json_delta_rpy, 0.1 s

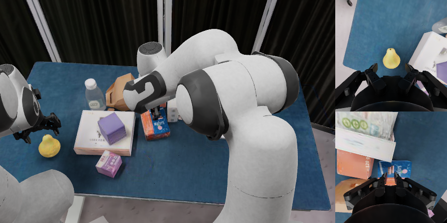R 502 50 70, 0 1 -100, -93 -37 0, 24. L 324 408 103, 0 0 -100, 49 -87 0, 85. Camera -150 -105 1007, 58 9 -81, 15 -99 -1

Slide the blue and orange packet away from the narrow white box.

{"left": {"position": {"x": -0.3, "y": -0.3, "z": 2.1}}}
